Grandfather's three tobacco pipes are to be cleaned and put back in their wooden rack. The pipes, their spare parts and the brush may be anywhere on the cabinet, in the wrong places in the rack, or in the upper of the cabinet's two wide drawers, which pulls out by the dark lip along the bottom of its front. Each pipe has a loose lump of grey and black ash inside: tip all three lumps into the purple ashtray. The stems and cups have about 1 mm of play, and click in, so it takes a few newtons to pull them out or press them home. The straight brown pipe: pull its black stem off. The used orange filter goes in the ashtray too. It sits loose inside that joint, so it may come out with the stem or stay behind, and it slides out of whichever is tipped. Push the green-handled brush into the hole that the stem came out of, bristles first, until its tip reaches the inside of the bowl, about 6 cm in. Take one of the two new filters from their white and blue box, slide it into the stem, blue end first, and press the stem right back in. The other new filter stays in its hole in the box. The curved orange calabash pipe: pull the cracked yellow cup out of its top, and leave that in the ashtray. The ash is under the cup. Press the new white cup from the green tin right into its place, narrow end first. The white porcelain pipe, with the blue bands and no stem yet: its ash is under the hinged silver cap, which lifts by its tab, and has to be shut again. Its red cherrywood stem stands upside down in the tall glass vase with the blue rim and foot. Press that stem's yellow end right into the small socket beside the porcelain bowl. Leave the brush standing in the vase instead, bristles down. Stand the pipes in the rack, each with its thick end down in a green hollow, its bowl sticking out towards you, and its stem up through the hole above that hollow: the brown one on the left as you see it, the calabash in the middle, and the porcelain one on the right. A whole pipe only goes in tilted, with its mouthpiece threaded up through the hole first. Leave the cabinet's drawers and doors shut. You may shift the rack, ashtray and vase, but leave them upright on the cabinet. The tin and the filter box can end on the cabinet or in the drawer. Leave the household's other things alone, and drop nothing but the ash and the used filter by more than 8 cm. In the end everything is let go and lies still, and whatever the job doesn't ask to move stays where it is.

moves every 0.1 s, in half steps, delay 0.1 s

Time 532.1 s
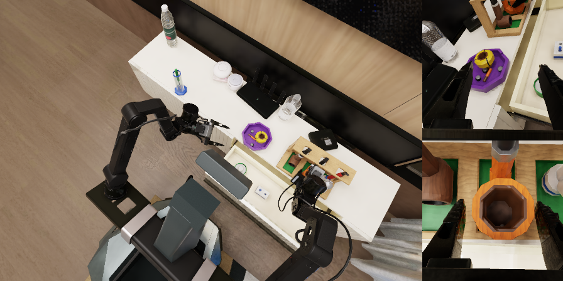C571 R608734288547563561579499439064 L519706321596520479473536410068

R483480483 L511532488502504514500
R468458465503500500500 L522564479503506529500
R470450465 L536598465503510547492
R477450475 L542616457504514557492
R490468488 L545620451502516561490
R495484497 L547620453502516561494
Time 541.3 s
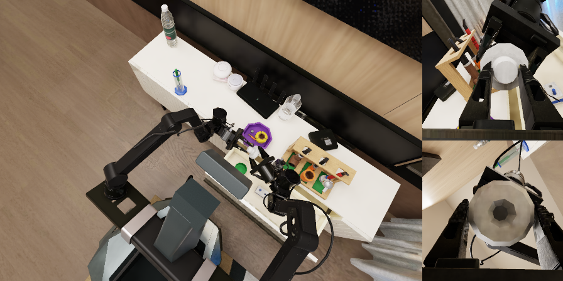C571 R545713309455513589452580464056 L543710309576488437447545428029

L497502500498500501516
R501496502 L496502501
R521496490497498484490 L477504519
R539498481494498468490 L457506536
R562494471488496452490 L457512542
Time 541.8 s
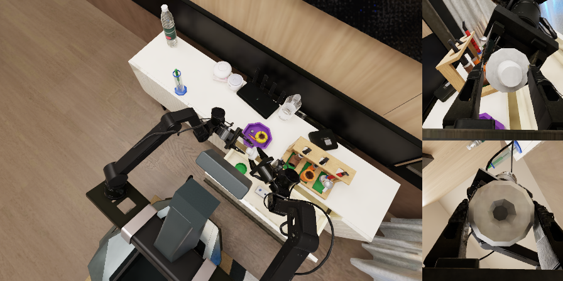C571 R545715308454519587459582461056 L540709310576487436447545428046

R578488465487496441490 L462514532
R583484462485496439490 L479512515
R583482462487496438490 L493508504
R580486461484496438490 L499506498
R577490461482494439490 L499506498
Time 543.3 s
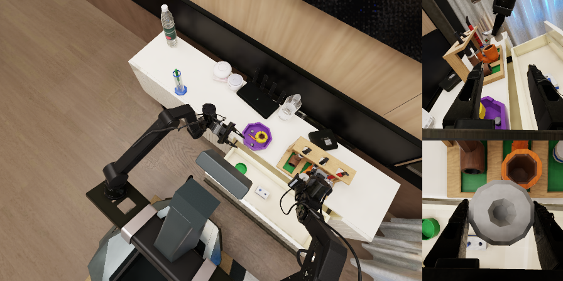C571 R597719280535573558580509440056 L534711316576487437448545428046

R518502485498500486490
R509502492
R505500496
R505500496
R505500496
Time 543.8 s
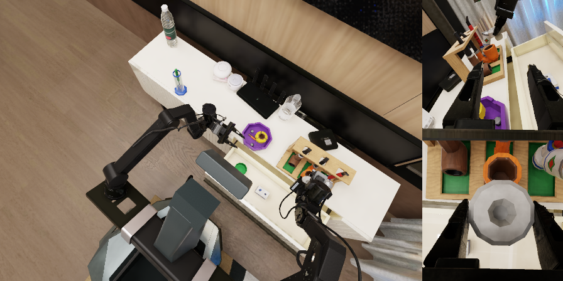C571 R600720278542571557581501441056 L534711316576487437448545428046

R503500497
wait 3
R517502520497500500490
R533504543
R542506553
R538510549
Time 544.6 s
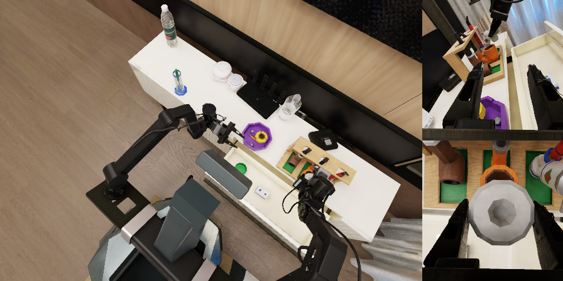C571 R604719282542571556580500440056 L534711316576487437448545428046

R523512530
R513518518
R505526509
R502532506
R500532503
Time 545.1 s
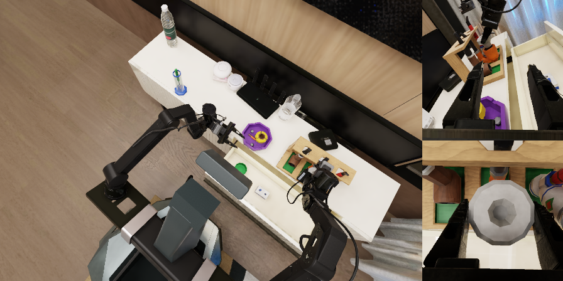C571 R609722288543571556580500440056 L534711316576487437448545428046

R499526498
R497524497
R499522498
R497520500
R496524498
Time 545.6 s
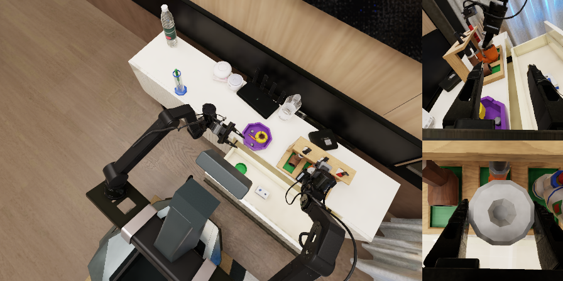C571 R609726288543570557580500440056 L534711316576487437448545428046

R497526497
R497526497
R497522497
R496514498
R495514497
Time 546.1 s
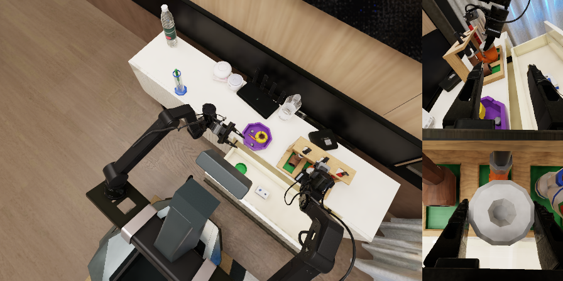C571 R609728288543570557580500440056 L534711316576487437448545428046

R495514497
R495514497
R495514497
R496514495
R495512497
R496512495
R497512497
R496512498
R497510497
R497512497
R496512495
R497512497
R496512498
R496510495497500503515
R496510495497500503515
R496506495497500503513
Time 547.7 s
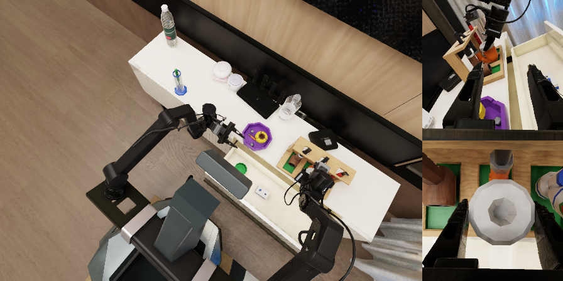C571 R609730288543571556580500440062 L534711316576487437448545428046

R501486502
R492458491
R481440477
R474434472506502498500
R471436475506504498500
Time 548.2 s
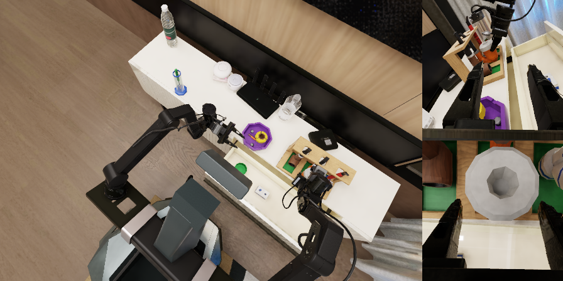C571 R605730283541574553580499440070 L534711316576487437448545428046

R447466474500510503500
R422494469495514507500
R394512464493508511460
R380518457493506511460
R378512454495502510460
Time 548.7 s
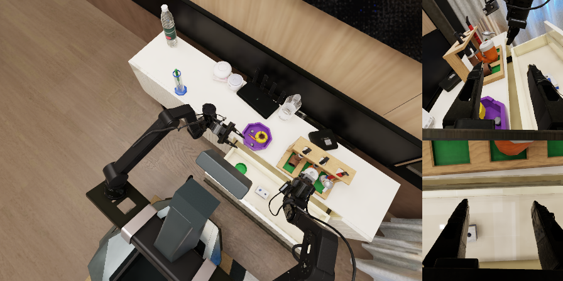C571 R589731273542580543573499432047 L534711316576487437448545428046

R375508454496496508463
R377510450498492507475
R375514445498490507493
R377518444499488508500
R377524447499486508500
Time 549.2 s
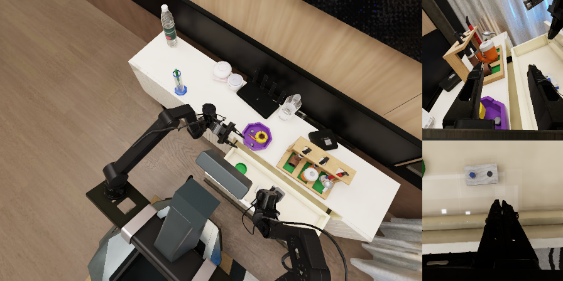C571 R560738259536585538574499433000 L534711316576487437448545428046

R384538459500488506500
R389550474500490503500
R415556493498494501500
R438558508
R477554519
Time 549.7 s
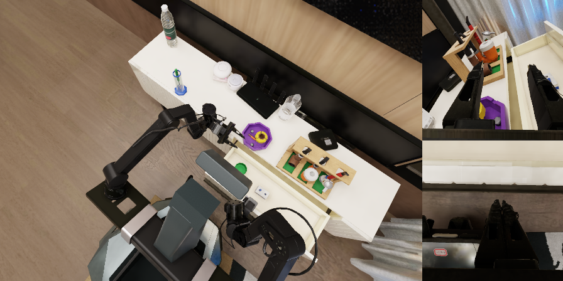C571 R537748251531587539578500437000 L534711316576487437448545428046

R502550527
R532528544
R552508561503506500500
R565490584507508499500
R575480599510508497500
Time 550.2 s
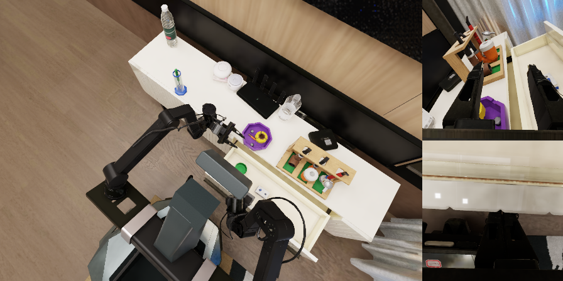C571 R538759256528590535581498441000 L534711316576487437448545428046

R588470617517514496500
R592468621520514496500
R591468617519512497500
R588468614517510496500
R587468612516510494500
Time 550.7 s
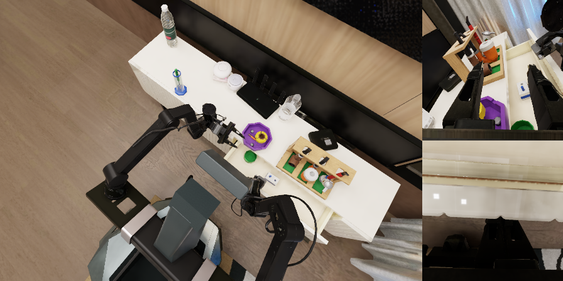C571 R553760274527590533580498440000 L534711316576487437448545428046

R588468614517510496500
R575468599517508496500
R565470584516508494500
R551470567515506496500
R545472559513506497500
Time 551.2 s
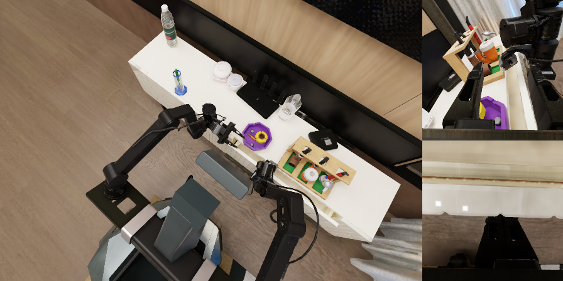C571 R566759290529589534579498439000 L534711316576487437448545428046

R538472549512506495500
R532474544512504495500
R523474533513504497500
R520474527513504497500
R518472524512504495500
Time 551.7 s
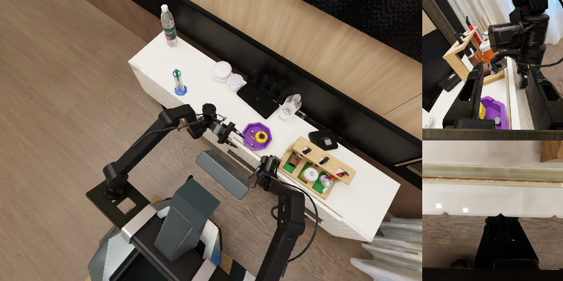C571 R569759295529589535579498438000 L534711316576487437448545428046

R517472523512504495500
R517472523512504495500
R517472523512504495500
R517474523510504497500
R514476520509504498500
R512480514507502499500
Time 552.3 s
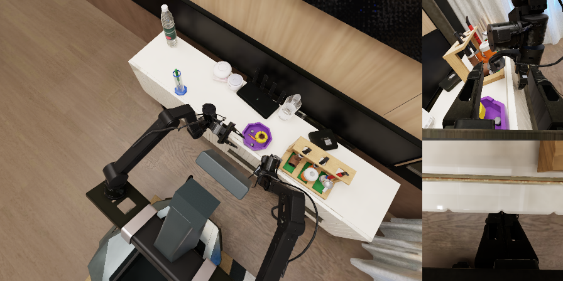C571 R570758296530588536578499438000 L534711316576487437448545428046

R508486509
R508488509
R508488509
R508488509
R506490508
R506490508
R508490509
R506490508
R506490508
R506490508
R506490508
R506492508
R494474492505502496514
R481456477506502498512
R458440457503500500529
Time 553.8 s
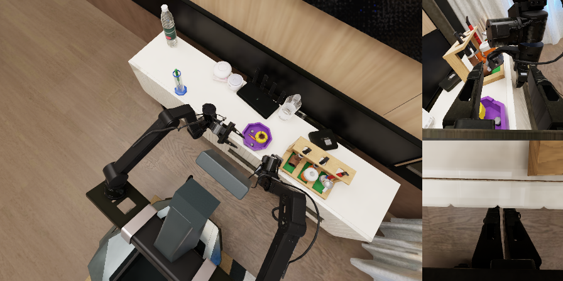C571 R571754296532587539577500437007 L534711316576487437448545428046

R439440434497498503521
R436464431491494505520
R444484440487490506510
R464504457485492504505
R474518467485494504500
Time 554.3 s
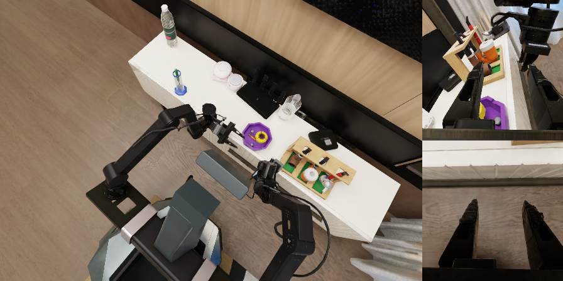C571 R565740290534583544575503435040 L534711316576487437448545428046

R476526471485494504500
R476530471485492504500
R476530471485492504500
R478528471485494504500
R483522480488496502500
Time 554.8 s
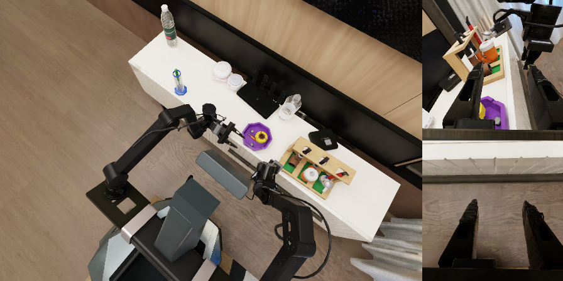C571 R564740288533584542576502435040 L534711316576487437448545428046

R488516489493496501500
R492510494
R498506494
hold
hold
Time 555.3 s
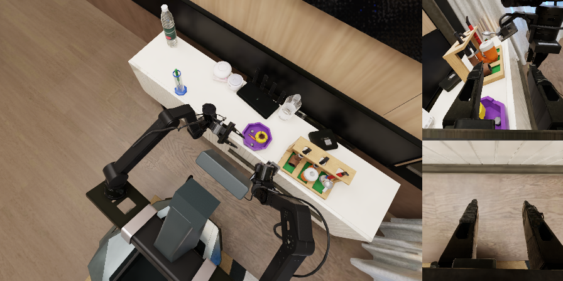C571 R562742286532586540577501436040 L534711316576487437448545428046

hold
hold
hold
hold
hold
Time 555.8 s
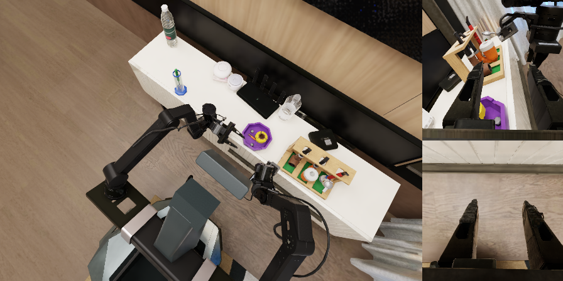C571 R562742286532586539577501436040 L534711316576487437448545428046

hold
hold
hold
hold
hold
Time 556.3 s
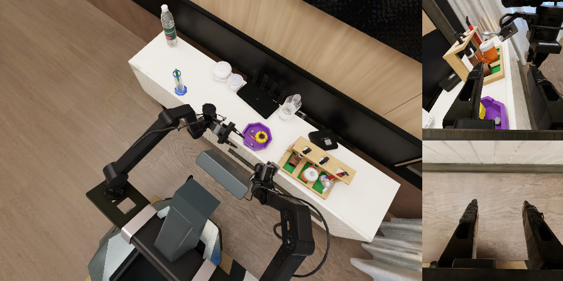C571 R562742286532586539577500436040 L534711316576487437448545428046

hold
hold
hold
hold
hold
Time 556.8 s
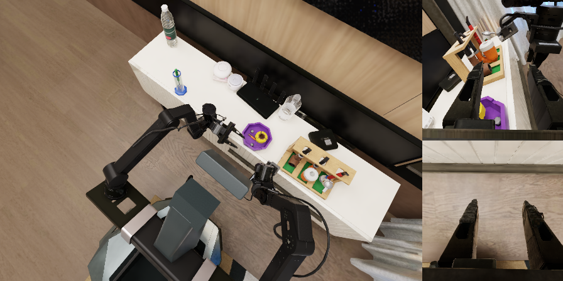C571 R562742286532586539577500436040 L534711316576487437448545428046

done
